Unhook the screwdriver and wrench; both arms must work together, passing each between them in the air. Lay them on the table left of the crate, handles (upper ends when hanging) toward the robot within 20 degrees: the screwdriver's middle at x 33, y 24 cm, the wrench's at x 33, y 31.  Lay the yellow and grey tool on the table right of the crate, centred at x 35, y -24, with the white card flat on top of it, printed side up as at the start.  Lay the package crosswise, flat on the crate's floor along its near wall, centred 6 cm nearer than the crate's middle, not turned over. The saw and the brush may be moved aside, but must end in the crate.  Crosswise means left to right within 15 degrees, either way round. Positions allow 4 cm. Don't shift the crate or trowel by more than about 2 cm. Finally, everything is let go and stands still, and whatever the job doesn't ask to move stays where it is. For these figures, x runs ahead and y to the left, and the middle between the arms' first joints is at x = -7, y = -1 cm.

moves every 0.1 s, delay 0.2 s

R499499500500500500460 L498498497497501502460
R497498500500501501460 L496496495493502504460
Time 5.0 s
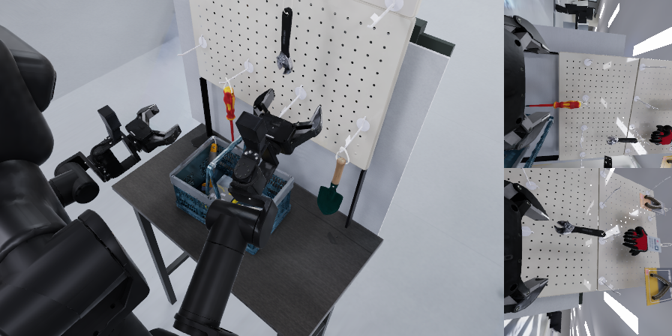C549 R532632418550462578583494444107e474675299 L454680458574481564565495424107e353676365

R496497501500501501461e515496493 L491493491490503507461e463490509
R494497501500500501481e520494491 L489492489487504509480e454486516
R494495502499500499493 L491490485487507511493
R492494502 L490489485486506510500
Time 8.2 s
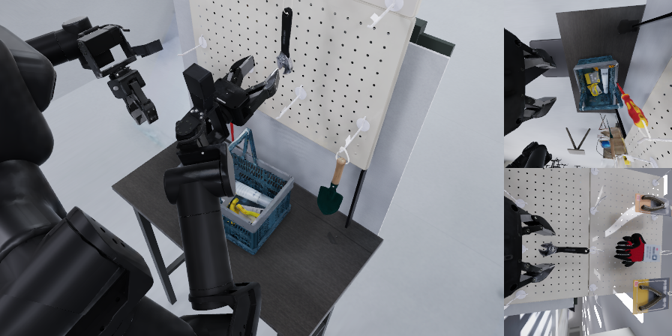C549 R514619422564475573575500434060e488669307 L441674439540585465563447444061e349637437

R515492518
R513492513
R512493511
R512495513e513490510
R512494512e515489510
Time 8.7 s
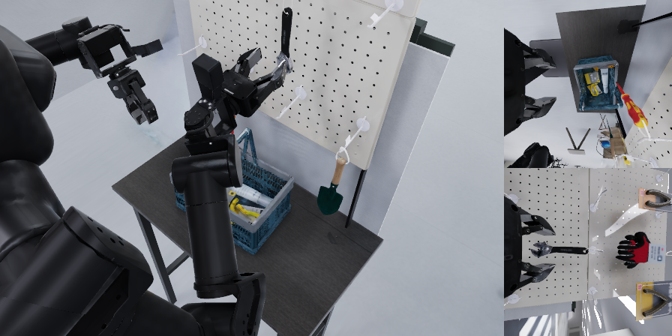C549 R518618427564475573575500434060e490667311 L441674439540585465563447444061e349637437

R509494510
R505497506
R504498505
R505498506
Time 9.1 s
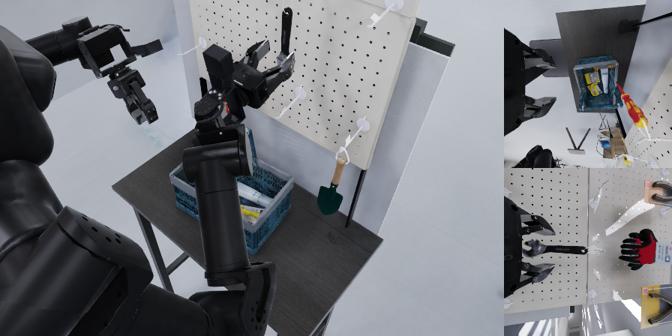C549 R521616431564474572575500434060e494664314 L441674439540585465563447444061e349637437

R506497506e511492504
R506496505e512491503
R505496505
R504498505
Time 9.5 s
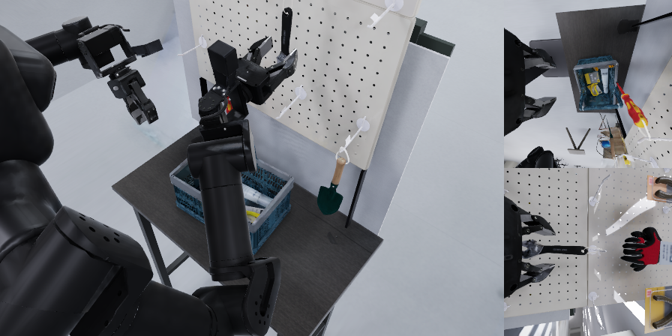C549 R524615433564474572575500434060e496662315 L441674439540585465563447444061e349637437

R502499504
R500499502
hold
hold
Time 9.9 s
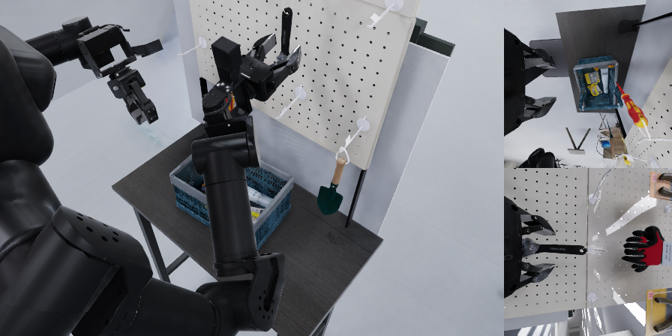C549 R525614434564474572575500434060e497661316 L441674439540585465563447444061e349637437

hold
R500500501500500500460
R500500501500500500460
R500500500500500500460
R500500500500500500469
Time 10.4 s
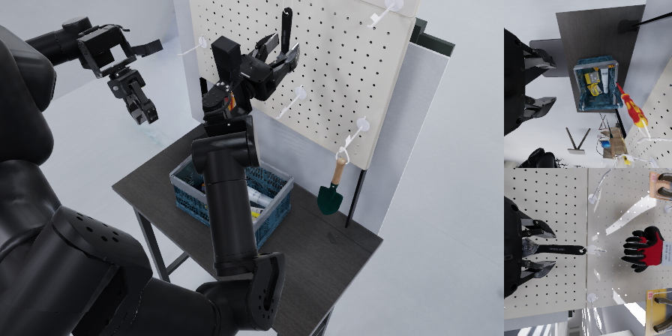C549 R525614434564474572575500434030e497661316 L441674439540585465563447444061e349637437

R500500500500500500481
R500500500500500500482
R500500500500500500482
R500500500500500500482
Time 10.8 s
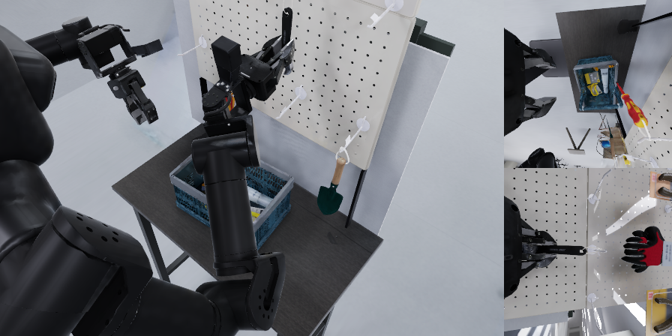C549 R525614434564474572575500434019e497661317 L441674439540585465563447444061e349637437

R499493499
R499487499
R494484493
R490485486 Le496487505
R486488482e506498490 Le496485506
R485492480e506499488 L497500503
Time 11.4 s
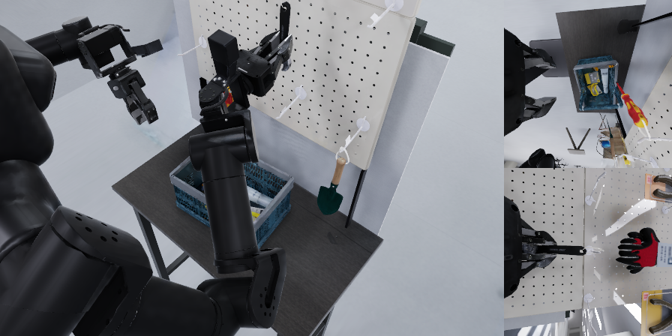C549 R521610431564475573575500434019e498661316 L441674438541584465563446444061e349636437

R481495479500499497490
R478499478501498494490 L501500498
R482508484501496488490
R485514492501494484490 Le498491504
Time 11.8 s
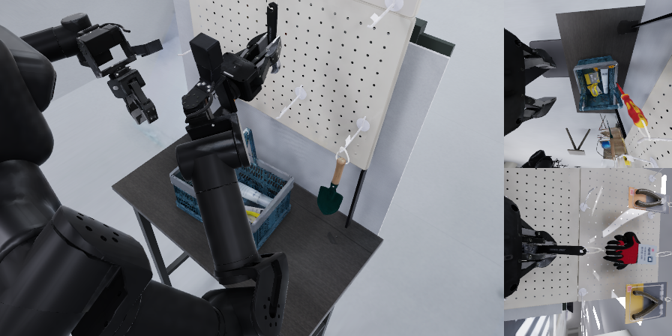C549 R515608424562472573575497434019e500660310 L441674439540585465563447444061e348633438

R488519495499494482490 Le498490503
R488520496499495482490 L499500502
R489520495500495481490
R488520495500494481490
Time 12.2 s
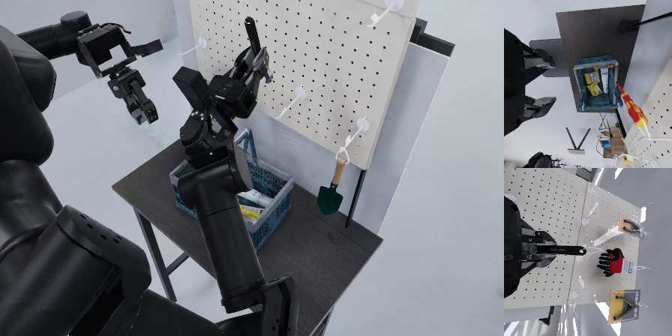C549 R508613421544454577577476441019e505658298 L441674439540585465563447444061e348632439

R489520495500494482490
R489519496500494482490
R489519496500495482490
R490518495500495481490
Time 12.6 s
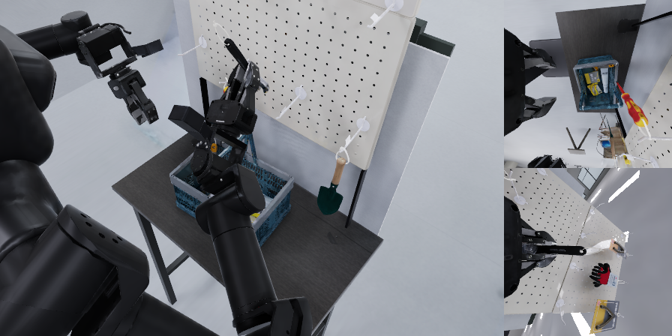C549 R503620419526445580574458447019e508655292 L441674439540585465563447444061e348631439

R489518495500494481490 L500498496499500496500e491494500
R490517496501494481490 L500495492498499492500e484494497
R490516496501494481490 L498491489498499488500
R491517495500495482490 L499489485498499484500
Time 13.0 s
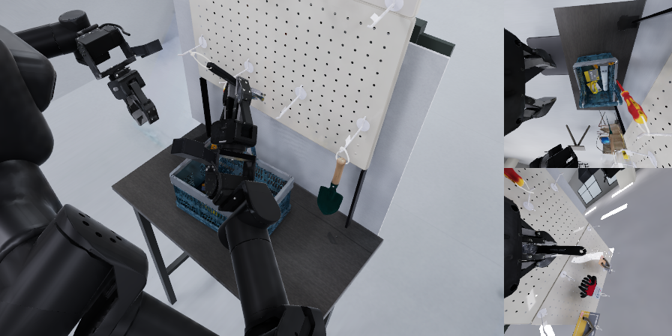C549 R498627417503440580564439453019e511652290 L441672437546581464560442445061e344630438

R491517495500495482490 L497489483497499482500
R490516495501494481490 L496490482497499482500
R491515495502495481490 L496491482497499483500
R491515496501495482490 L496491481497499483500
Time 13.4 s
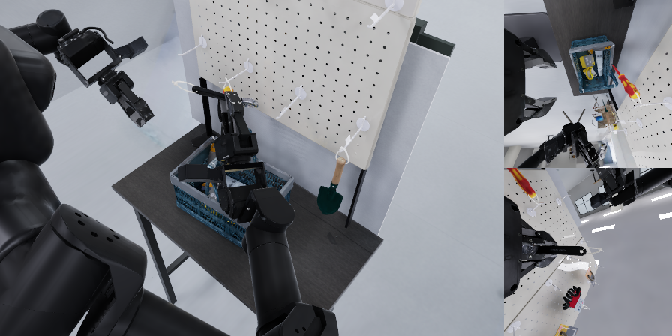C549 R493634415479442579549424457019e513649290 L442667431566565462543426448061e333628433

R490515496501494482490 L496491481497499483500
R491515495501494481490 L496492480496499484500
R492515495501495481490 L496493479496499484500
R491514495502495482490 L496493479496500484500
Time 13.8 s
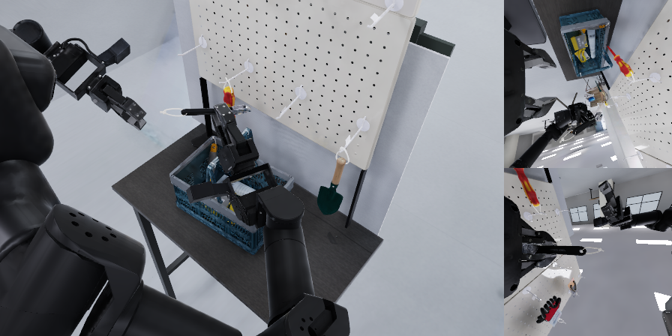C549 R488641413457450575530413460019e516646292 L442661424582542461522415452061e322625426

R490514495502494482490 L498493478496500483500
R490515495501494482490 L503490479495498481500
R493511496501496485490 L513492480496498486500
R495507497501497489490 L520496483497499492500
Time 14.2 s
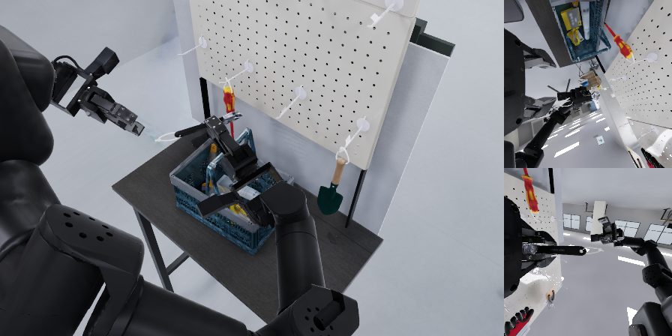C549 R483648410439463570508409460019e518643294 L442657416590519460499410456061e317629419

R495505497501497492490 L520496485499500494500
R496503498501497494490 L517496488499500495500
R497502498501498496490 L512496491499500497500e508511500
R498501499501499496490 L510498494
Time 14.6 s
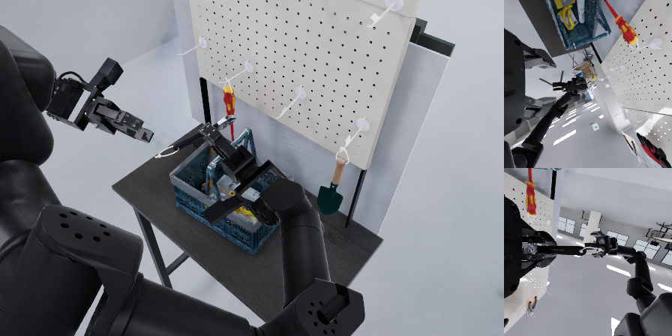C549 R480652409431472567497409459019e519641295 L450656410592509461492410458061e319639416

R498501499501499497490 L509499495
R499500499501499497490 L509499496
R499500499 L508499497
R499500499500499498490 L508500497
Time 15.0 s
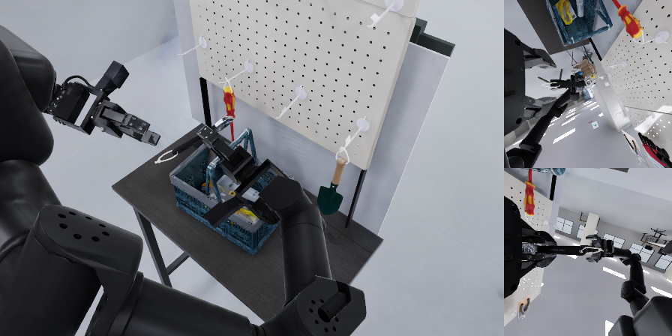C549 R480653409429475566494409459019e520640295 L453656409592509461491410458061e322642416

R498501499500499497490 L507500497
Re499502499 L506500496
L504500497
L502500499
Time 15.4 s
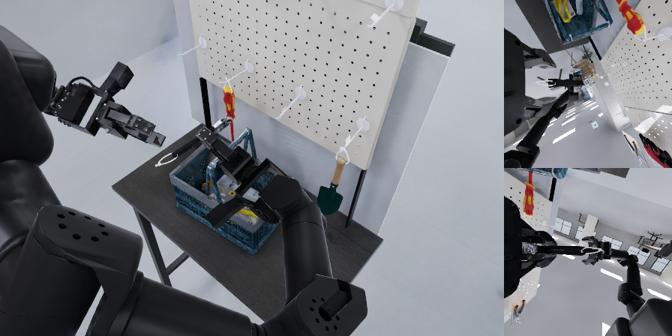C549 R479654409428478565491409459019e520640295 L456656408592509461491410458061e324644416

hold
hold
hold
hold
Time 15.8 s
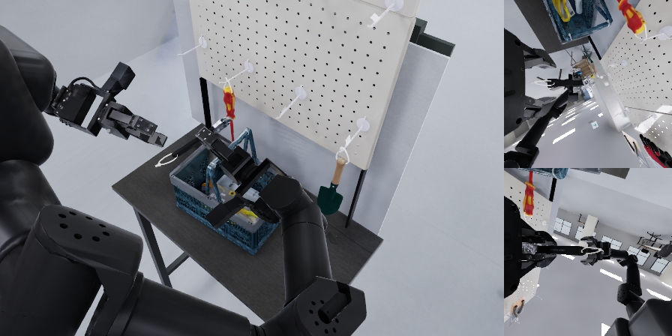C549 R479654409428477565491409459019e519640295 L456656408592508461491410458061e326646416

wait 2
L510501495
L520502491
L515500492
L513499494
L514501494
L515500493
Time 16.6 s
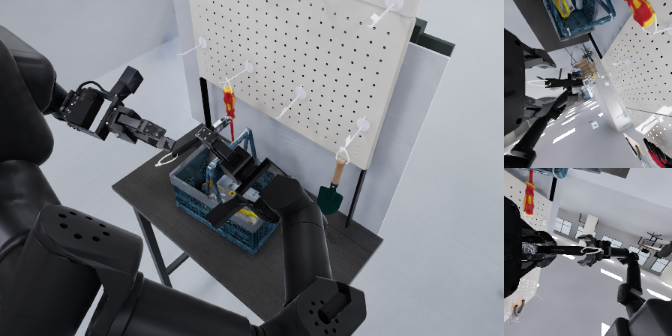C549 R479654409428477565491409459019e519640295 L462657405592509461491410458061e330651416

L512499495
L508499497
L506500497
L506501497
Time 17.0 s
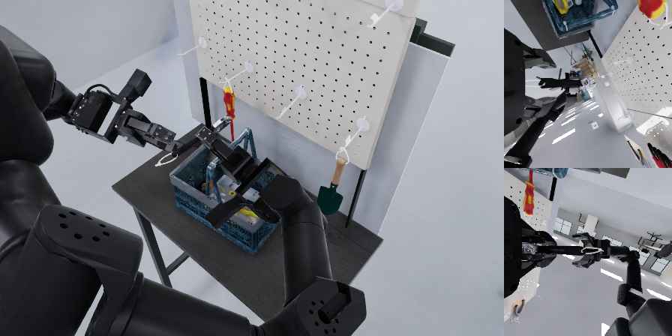C549 R479654409428477565491409459019e519641295 L467657403592508461491409458061e335654415

L507500497
L507500497
L507500497
L505500498
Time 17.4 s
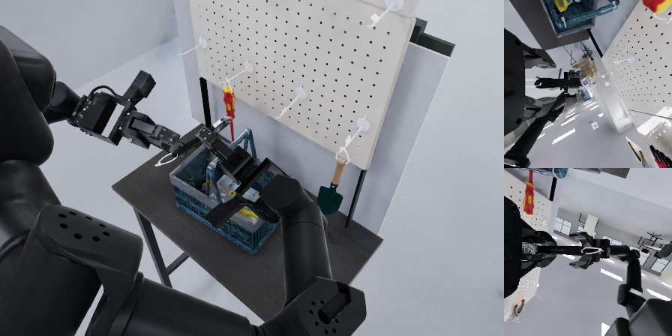C549 R479654409428477565491409459019e519641295 L470657401592508461491410458061e337656415

L502500499
hold
hold
hold
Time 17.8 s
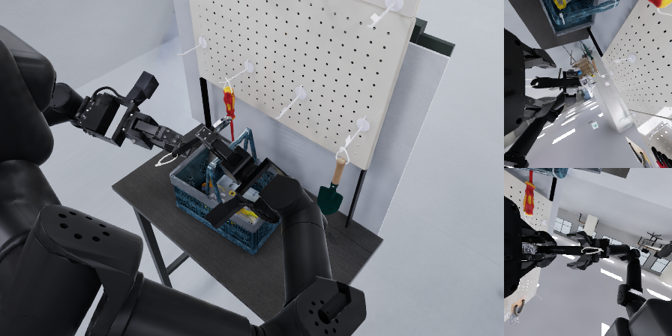C549 R479654409428477565491409459019e519641295 L471657401592508461491410458061e338657415

L500500500500500499460
L500500500500500499460
L500500500500500500460
L500500500500500500469
L500500500500500500480
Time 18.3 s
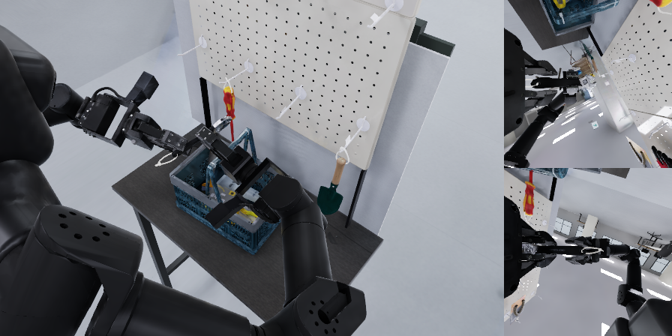C549 R479654409428477565491409459019e519641295 L471657401592508461490410458021e338657415

L500500500500500500480
L500500500500500500480
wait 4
R500501499500500499540
R501501499500500499540
R511504491500500500540
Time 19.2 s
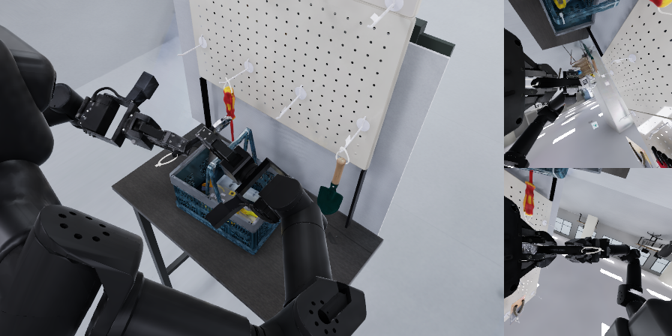C549 R479653409428477565491409458024e520640295 L471658401592508461490410458021e338657415

R520507483500500500526
R526511484497502504513 L488498506
R525511488495503509506 L476497511
R515509496494504511500 L470501517503499502490
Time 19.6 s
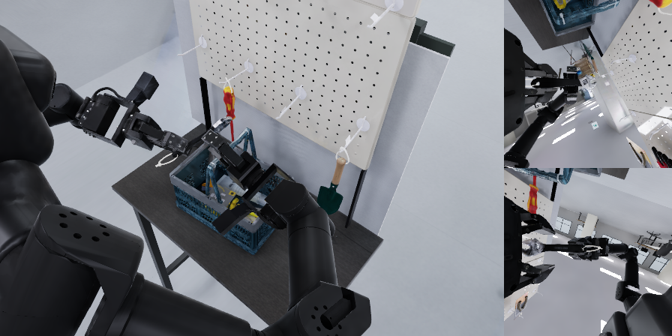C549 R485654404428475565494409459068e520640292 L470657401592507461490409459021e336655415

R507508503494504511500 L469505519504498504490
R502507505494503511500 L468506520504497505490
R501506503496502506500 L479505512503498504490
R501506504495502507500 L483511513505497507490
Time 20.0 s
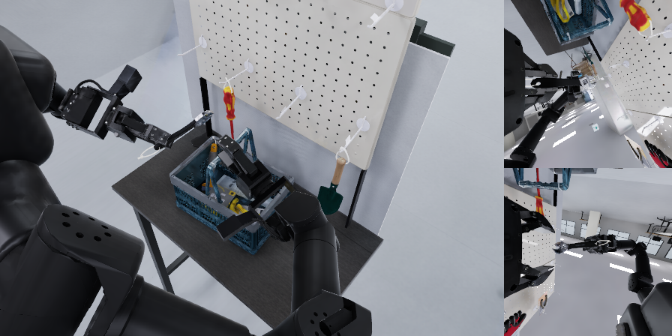C549 R489656404437468570508407465069e519641291 L457658409592513463495411455021e326646416

R502505507493503512500 L482516519508495510490
R501507505494502510500 L484514518508495509490
R501508505494503510500 L484515516508496509490
R503506507493504513500 L482518519510495511490
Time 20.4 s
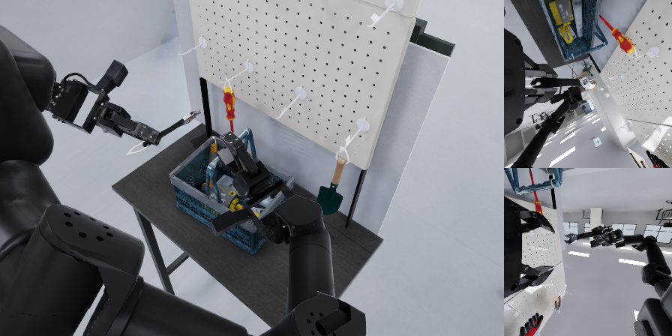C549 R490656406445464575522407471069e517643292 L450665416592528471509416446021e319636417

R500507505495502510500 L486514516508496509490
R500507505495502510500 L485514515507496508490
R502506507493504513500 L482518520509494511490
R500507505494503510500 L486514516507495509490
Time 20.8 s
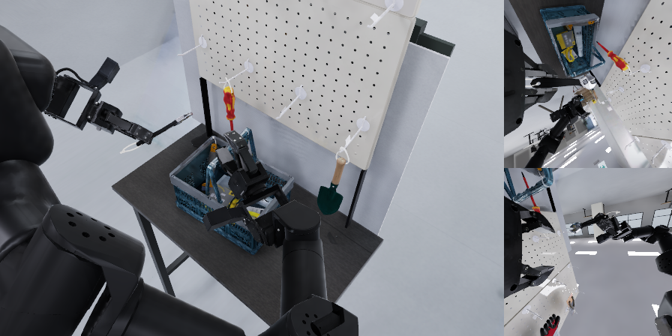C549 R492657409455461580537410477069e516646292 L443672423588544482525426438021e315630417

R499506505495502510500 L486513515507496508490
R501506507494503513500 L482517520510495511490
R499506505495502510500 L486513515507496508490
R499506505494502510500 L486513514507496508490
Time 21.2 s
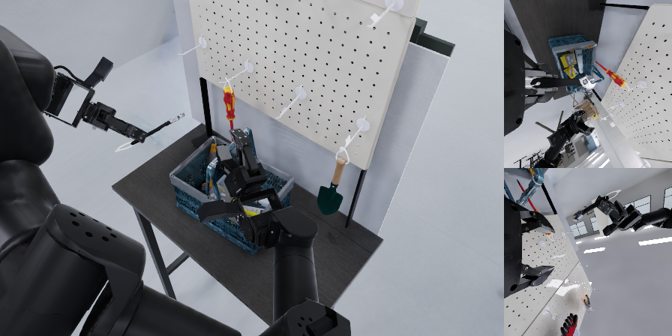C549 R493657412465460585550416480069e514648291 L437678430582556494538437433021e313627417

R501505507493503513500 L482518520509495511490
R498506505495502509500 L486513515507496508490
R497506506495502509500 L486514515507496508490
R500506509494503513500 L483519519509495511490
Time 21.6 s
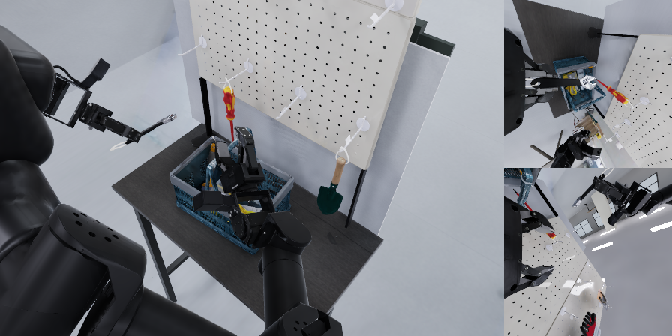C549 R493658414474461588562423484069e512650291 L431684437575566505550449429021e312626416

R497506507495502510500 L486515516507496509490
R496506508495502509500 L488518514506497507490
R497506511495502511500 L487525517507496508490
R495506512495502511500 L486529517508495509490
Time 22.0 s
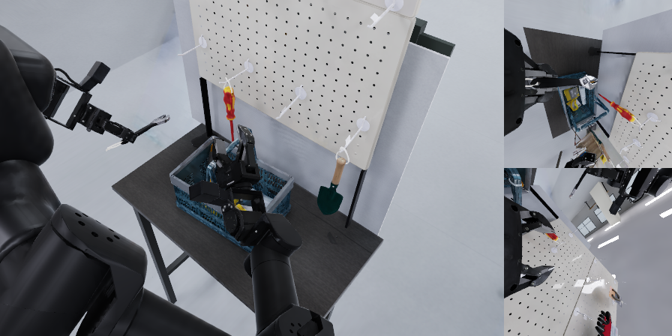C549 R494660418485464592573433486069e511652291 L425691443565574517559464428021e313625417

R495507512494502510500 L489529516507496508490
R494507513495502510500 L491531513506497507490
R494507514495502510500e489511506 L492531515506497506490
R495506509496501507500e491509503 L497519509503498503490
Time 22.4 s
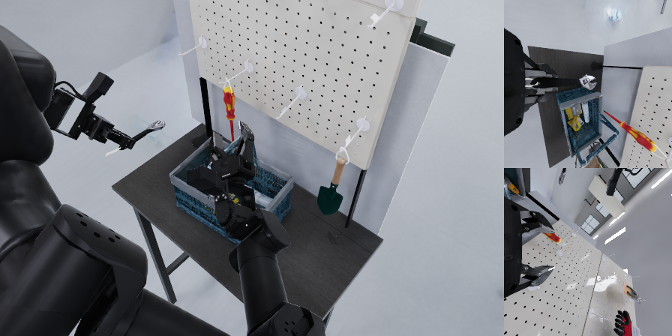C549 R493661423494469595582445487069e508655292 L420704450554579528567480429021e315627418

R497504509497501507500 L498521508502498503490
R497505513496502509500 L497528511504498504490
R495505515495502511500 L495535510504497504490
R496504509497501507500 L498522506502498502490
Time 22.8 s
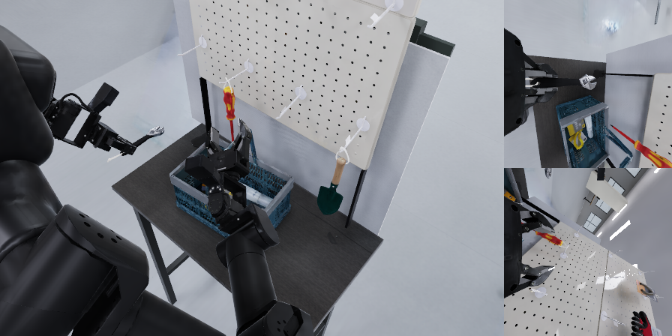C549 R492663428500474596588455487069e505658295 L417715454548581534570488430021e317634417

R496504509497502506500 L498523505502498503490
R497506512495503509500 L497528510504498504490
R495504514495502511500 L496535508503497504490
R497502510497501507500 L499523505502498502490
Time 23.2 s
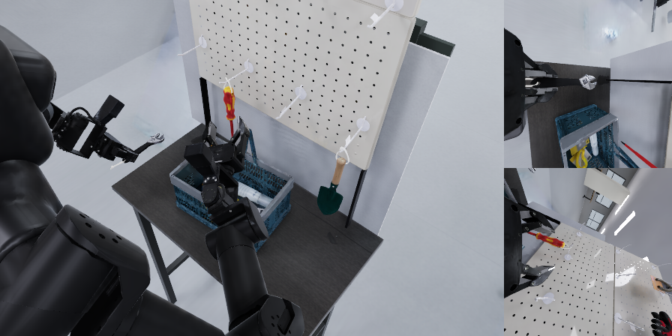C549 R491665433507480598593466487069e503660298 L415726457542582539573495432021e321642414

R497503510497502506500 L501523503
R498505512496502508500 L501528505501499501490
R496503513496502509500 L499531503
R498503510497502507500 L502523501501499500490
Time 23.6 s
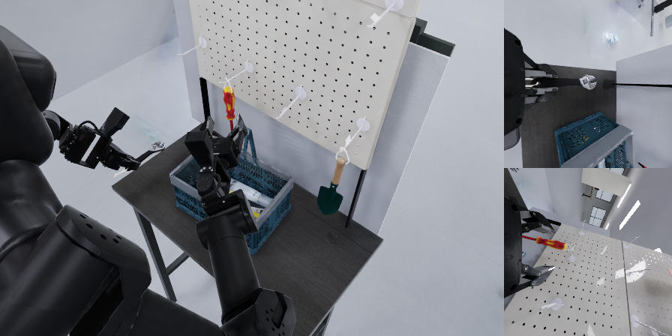C549 R490666437512486598596478485069e501662301 L414738459539582542574499433021e324649411

R497502510497502507500 L501518502
R498503511497502507500 L502516500
R497502510498501506500 L502513501
R499502508497501505500 L502510501
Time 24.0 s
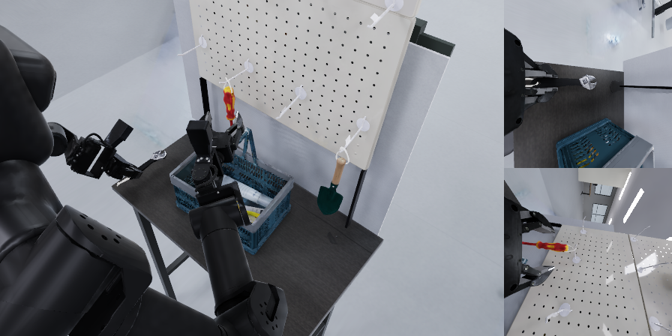C549 R488668442516492598598488483069e498663305 L414747459538582543575500434021e328654409

R500503507497501504500 L502508501
R500500505 L502505501
R500501505499501503500 L502504501
R501503505498502504500 L502505501
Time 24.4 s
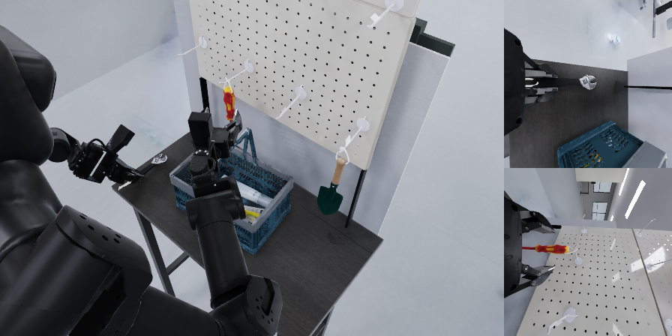C549 R488668445518496598598495482069e496664308 L414750459538582543575500434021e330656408

R499502506498501504500 L501507500
R499503506498501503500 L502506501
R500502504 L502503501
L502500501
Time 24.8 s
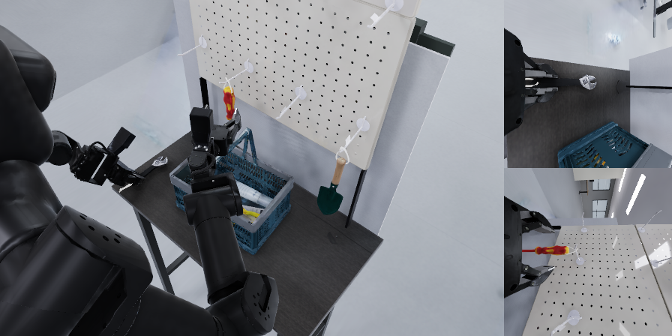C549 R487669447519500598598500481069e495664309 L414753459538582543575500434021e331657408

R502501500
hold
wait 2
R502501506 L500500500500500500540
R503501512 L500499499500500500540
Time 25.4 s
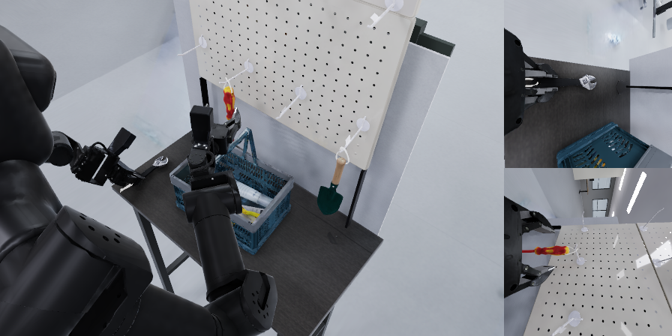C549 R487669447520500598598500480069e495664311 L414753460538582543575500434021e331657407

R504499519 L499489498500500500534
R506499523 L499480498500500500514
R505499521 L497470500
R504499517 L497465498
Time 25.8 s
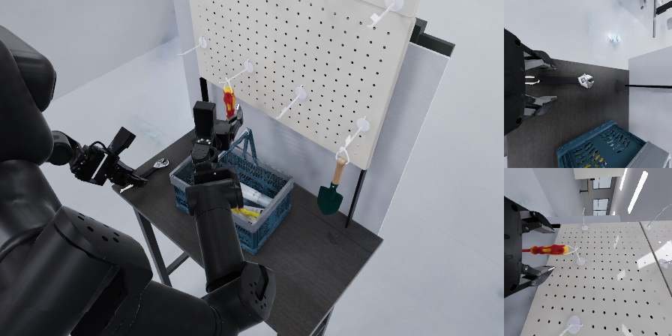C549 R489670454520500598598499480069e494664315 L415749459539582543575499434059e329656408

R503499512 L497471499
R502499509 L497476499
R501499508 L497478498
R500499507e504494508 L498479499
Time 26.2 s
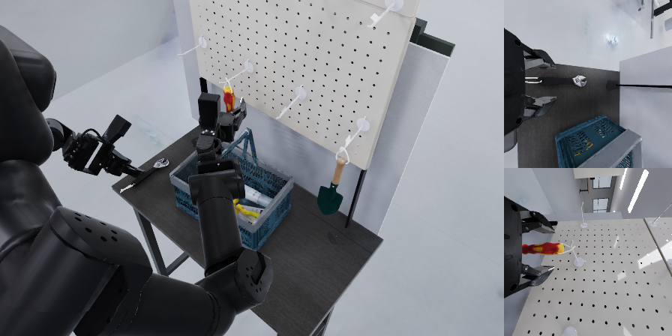C549 R491670459520500598598499480069e493662321 L414737458539582543575499434059e325650410

R500498506e506493507 L497484499
R500500504 L497487500
R500501504 L498489500
R499500505 L498491500
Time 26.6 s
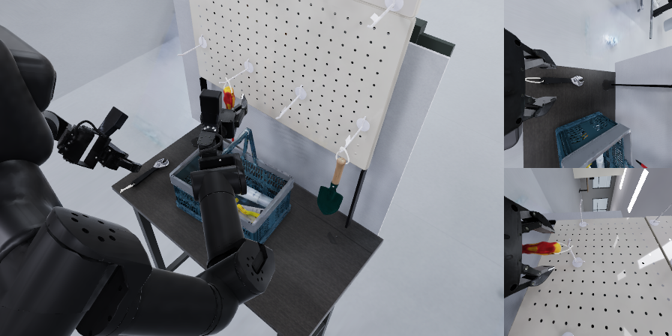C549 R492669461520500598598499480069e493661324 L414731457539581543575499434059e322646412

R498499505 L498492500
R498500504 L498492500
R499500504 L498492500
R499500504e505494506 L498493500
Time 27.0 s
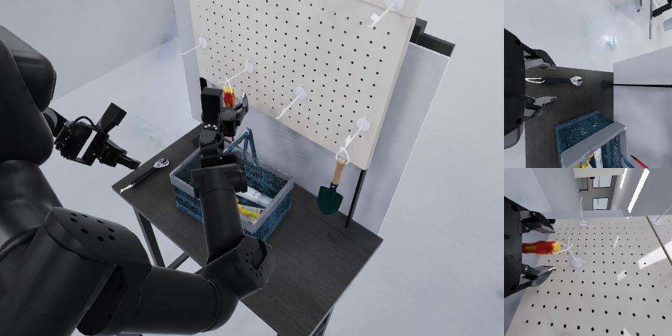C549 R492670463520500598598499480069e493660326 L414727457539581543575499434059e321644413

R499499503e506494504 L498496500
L499499500
hold
hold
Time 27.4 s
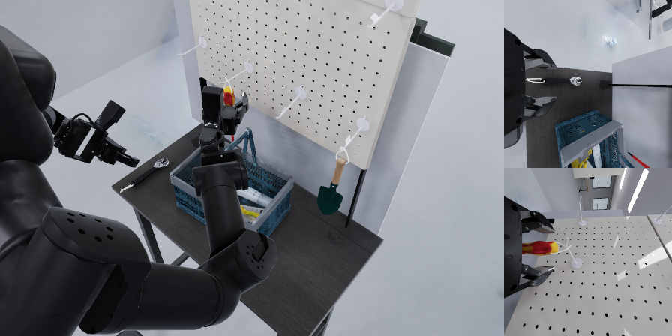C549 R492669464520500598598499480069e494659327 L414726457539582543575499434059e320643413

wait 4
R500500500500500501460
R500500500500500501460
R500500500500500500460
R500500500500500500460
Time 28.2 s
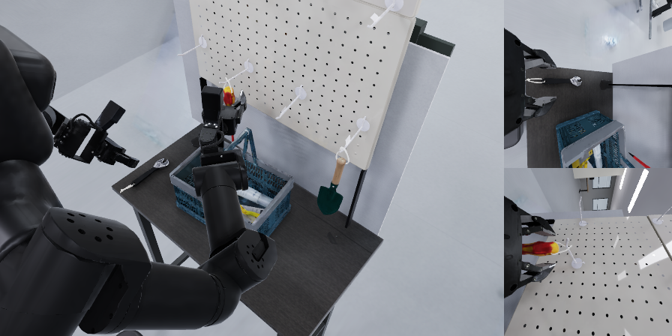C549 R492670464520500598598500480035e494659327 L414726457539582543575499434059e320643413

R500500500500500500470
R500500500500500500470
R500500500500500500470
R497495497
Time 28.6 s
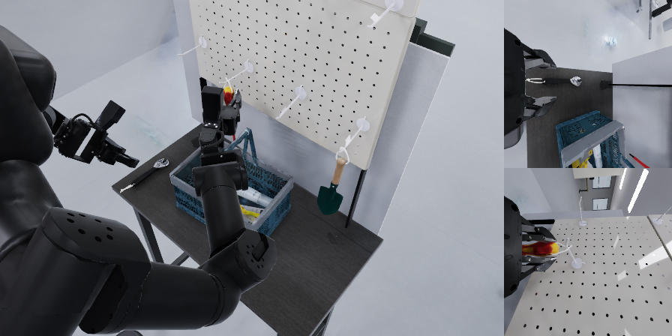C549 R492670464520500598598500480031e494659326 L414726457539582543575500434059e320643413

R495489494
R488487488
R484488483
R479485479
R477480478500499499490
